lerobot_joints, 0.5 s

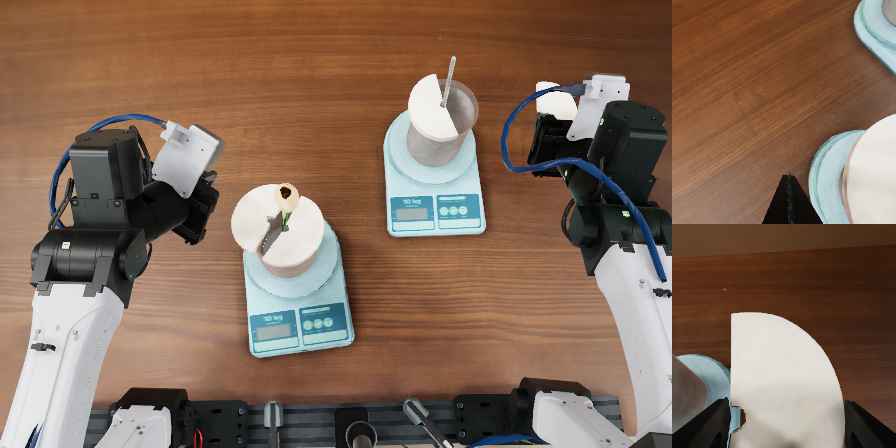R joints -6 71 49 -13 -3 0, 381 -284 206, 82 -5 -58, -8 -100 -2, 55. L joints -2 65 53 -37 20 24, 307 180 205, 60 -39 -70, -56 -83 -2, 0. Camera 29 29 889, 30 -2 -95, -2 -100 1
{"right_j1.pos": -5.7, "right_j2.pos": 71.2, "right_j3.pos": 49.2, "right_j4.pos": -13.0, "right_j5.pos": -2.6, "right_j6.pos": 0.3, "right_grip.pos": 59, "left_j1.pos": -2.3, "left_j2.pos": 64.6, "left_j3.pos": 52.7, "left_j4.pos": -37.4, "left_j5.pos": 20.2, "left_j6.pos": 24.2, "left_grip.pos": 0}

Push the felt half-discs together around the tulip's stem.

{"right_j1.pos": 5.5, "right_j2.pos": 90.1, "right_j3.pos": 69.5, "right_j4.pos": -24.6, "right_j5.pos": -4.9, "right_j6.pos": -5.1, "right_grip.pos": 15, "left_j1.pos": -3.2, "left_j2.pos": 69.3, "left_j3.pos": 51.0, "left_j4.pos": -37.3, "left_j5.pos": 24.1, "left_j6.pos": 27.5, "left_grip.pos": 0}
